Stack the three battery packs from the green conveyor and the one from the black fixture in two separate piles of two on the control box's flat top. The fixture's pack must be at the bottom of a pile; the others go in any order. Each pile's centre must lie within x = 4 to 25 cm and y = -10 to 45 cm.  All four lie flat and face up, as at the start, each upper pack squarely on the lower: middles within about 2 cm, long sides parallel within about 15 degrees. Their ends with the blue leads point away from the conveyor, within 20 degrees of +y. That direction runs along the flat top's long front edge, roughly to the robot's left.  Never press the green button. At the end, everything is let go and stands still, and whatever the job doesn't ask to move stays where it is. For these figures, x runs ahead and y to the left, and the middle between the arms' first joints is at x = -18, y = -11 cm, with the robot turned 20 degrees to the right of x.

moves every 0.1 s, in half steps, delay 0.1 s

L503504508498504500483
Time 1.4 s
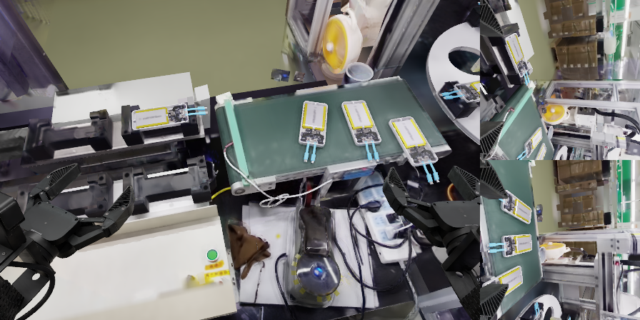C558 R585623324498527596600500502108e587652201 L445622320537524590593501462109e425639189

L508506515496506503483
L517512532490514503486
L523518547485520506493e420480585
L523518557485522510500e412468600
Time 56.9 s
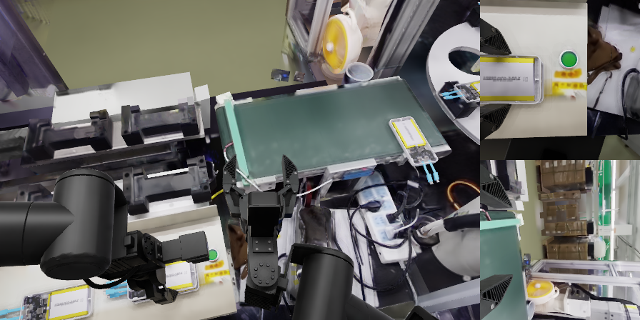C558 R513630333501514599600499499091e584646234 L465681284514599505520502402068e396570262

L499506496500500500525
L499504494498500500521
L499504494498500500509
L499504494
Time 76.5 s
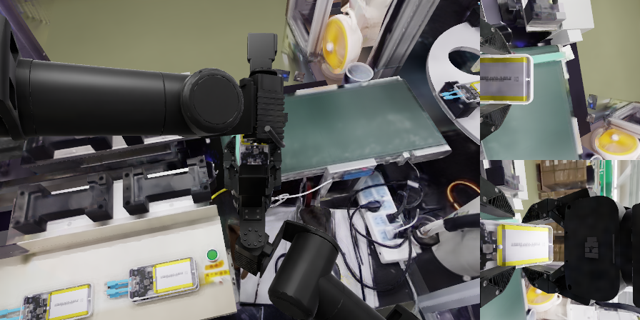C558 R510636348502514599600500498076e575647235 L510635356501583556600500498068e435555288

R500506500500500500508 L501496504
R500504500 L501496504
L500496502
hold
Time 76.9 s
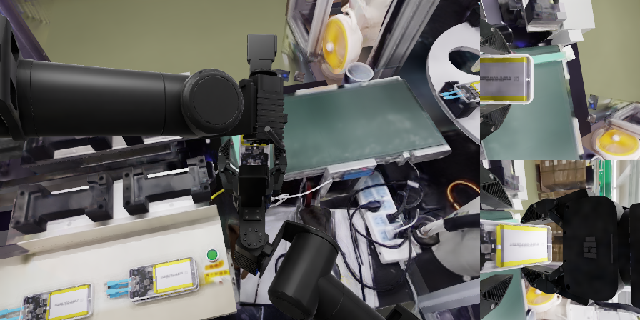C558 R510637348502514599600500498091e575647235 L510635356501583556600500498068e435555288

hold
R507478481
R513456464
R510458472
R512458472e525490516 L494498501500504500490
R515450463e527488518 L488498502498506500490
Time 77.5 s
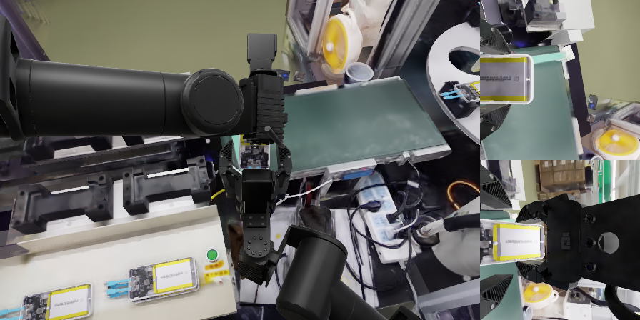C558 R512631342502514599600500498091e577647235 L510634356501583556600500498068e434555288

R509452476 L486500502
R501478492 L470500501498510500490
R504494499 L455498499496520501490e448504478
R502496500e512490514 L435496498494522501490
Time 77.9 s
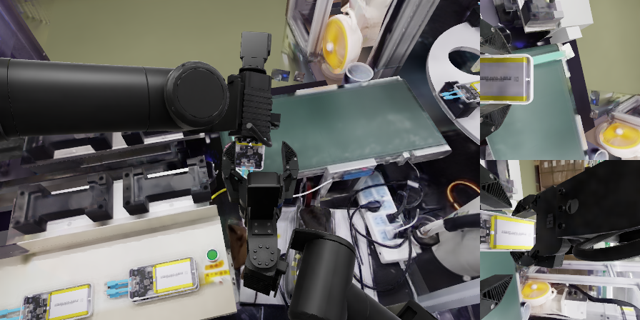C558 R513625338501514599600500499091e580645237 L506634356505584554599500490068e430554286

R502496500e515490516 L432496494494526501490
R502494502 L427496489494524501490
L427500485492524501490
L430500480492524503490
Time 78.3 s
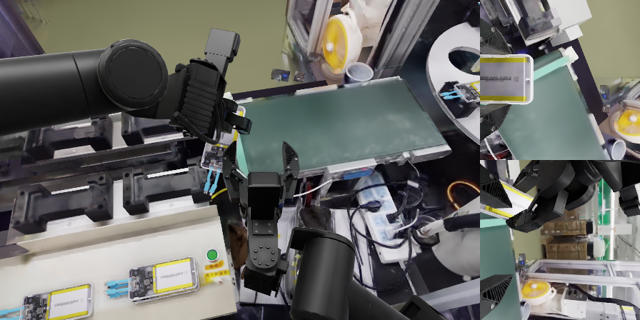C558 R513625338502514599600500498091e581644238 L493634353515586548595500470068e417555279

L432500478494522503490
L437502471494522503490
Re510492513 L436504467492520503490
Re510492513 L440506463492520503490
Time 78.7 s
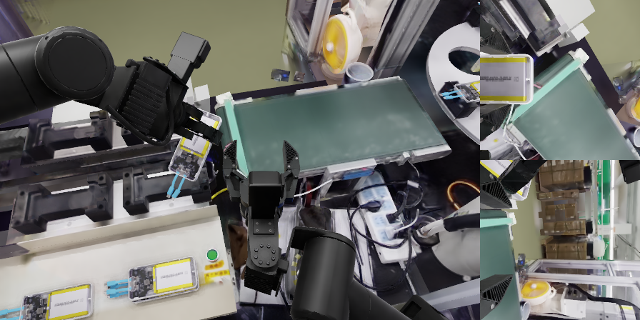C558 R513625338502514599600500498091e581644238 L480634348521589541589500453068e409556272

L442506462494518503490
L445508458495518505490
L449506457495518505490
L451506455492518503490
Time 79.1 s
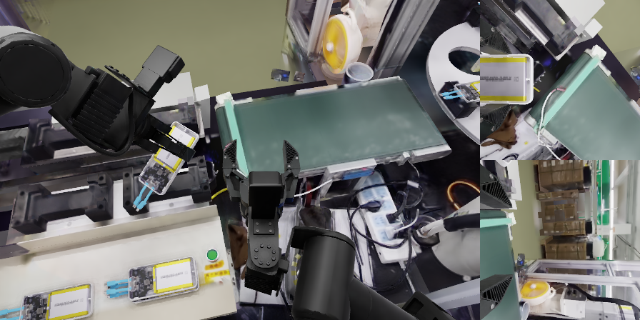C558 R513624338502513599600500498091e582643239 L468636339523591534581501441068e401558265

L451508455494518503490
L452508453495516505490
L456510450495516505490
L456510452495516505490
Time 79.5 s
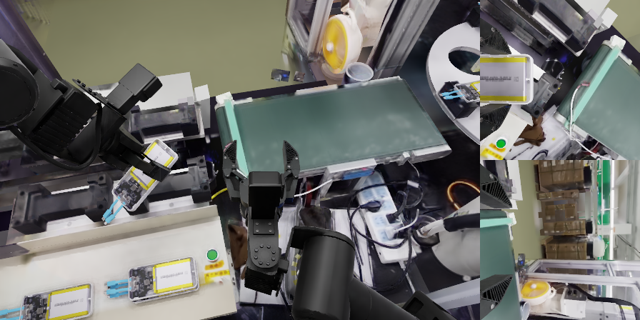C558 R513624338502514599600500498091e583643240 L458638330524593526572501431068e395562258

L456512448495516505490
Re507494509 L458512448495516505490
Re507494509 L460514447495514505490
L462514447497514507490
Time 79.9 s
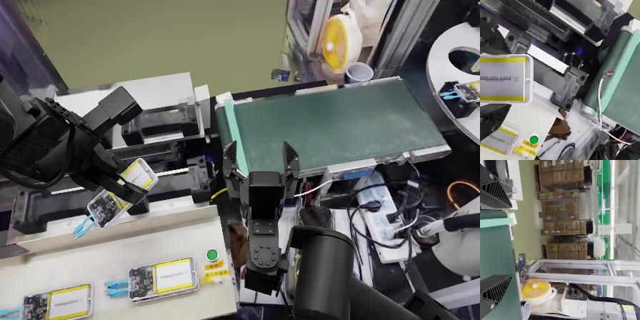C558 R513625338502514599600500498091e583643240 L448641319523595520564500423068e390568250

L461516445497514507490
L461518443495514505490
L461522443495514505490
L463524443495514507490
